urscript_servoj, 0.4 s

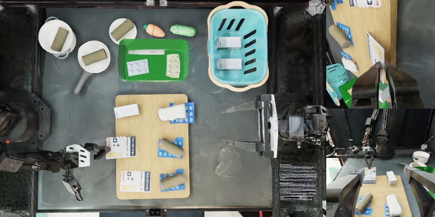R joints 2 -56 70 1 -14 -1, -7 -173 292, -3 100 0, 100 3 1, 63. L joints -34 -11 65 94 25 -27, -90 162 68, 2 -71 -70, 2 70 -71, 4. Camera 16 -9 868, 4 -2 -100, 0 -100 2
servoj([0.0323, -0.9738, 1.2160, 0.0184, -0.2410, -0.0151]) # right
rq_move(0) # right
servoj([-0.5949, -0.1926, 1.1337, 1.6372, 0.4433, -0.4753]) # left
rq_move(240) # left

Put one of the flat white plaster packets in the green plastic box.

servoj([-0.5741, -0.3784, 1.0121, 1.0522, 0.4954, 0.1564]) # left
rq_move(255) # left
